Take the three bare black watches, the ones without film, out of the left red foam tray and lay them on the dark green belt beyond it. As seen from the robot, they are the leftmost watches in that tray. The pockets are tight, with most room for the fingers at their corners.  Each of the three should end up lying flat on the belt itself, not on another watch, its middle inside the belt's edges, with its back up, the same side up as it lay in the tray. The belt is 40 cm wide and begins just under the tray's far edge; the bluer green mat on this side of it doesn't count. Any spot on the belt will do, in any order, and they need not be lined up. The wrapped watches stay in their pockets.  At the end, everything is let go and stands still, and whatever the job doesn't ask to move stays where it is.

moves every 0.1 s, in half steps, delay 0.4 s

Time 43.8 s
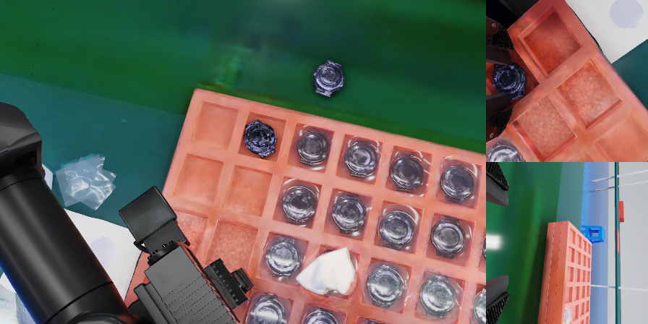C576 R601667298494529595600503505082e574689180 L492700251503600498582498558036e427634284

L494502499499498504514
L496500499499500504507
L498496500500506502505
L503494504500512500500
L501496504500508500500
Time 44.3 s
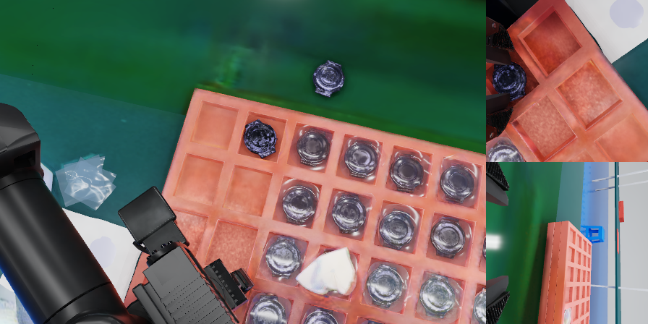C576 R601667298494529595600503505082e574689180 L492700251503600498582499558038e426633284

Le494488501
Le498488502
hold
hold
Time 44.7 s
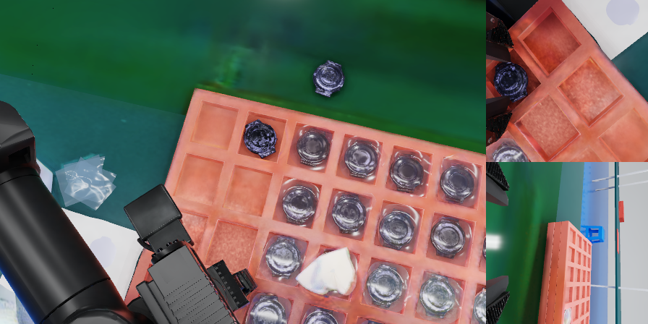C576 R601667298494529595600503505082e574689180 L492699251502600498585500553044e426632284

hold
hold
hold
L500502498500514500495
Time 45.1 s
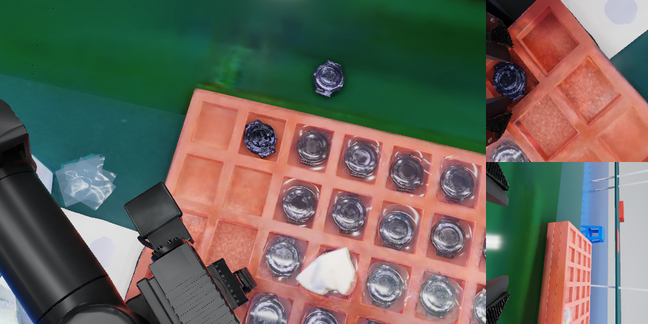C576 R601667298494529595600503505082e574689180 L492699251502600498585499553043e425631284

L502504498500528498495
L500504502502520500495
L499506504502508500500e490490499
L500508502
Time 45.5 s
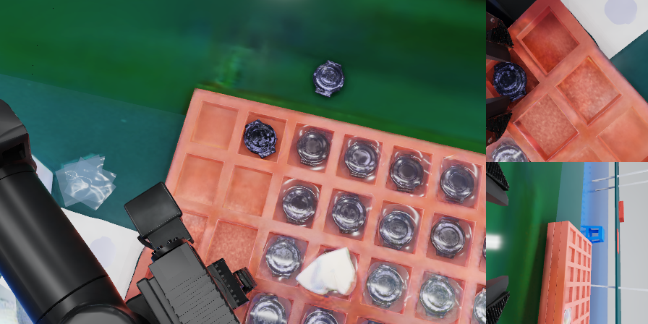C576 R601667298494529595600503505082e574689180 L492699250502600497587500549043e425631284

L498508500
L498508500
L498506500
L498506500498500500495
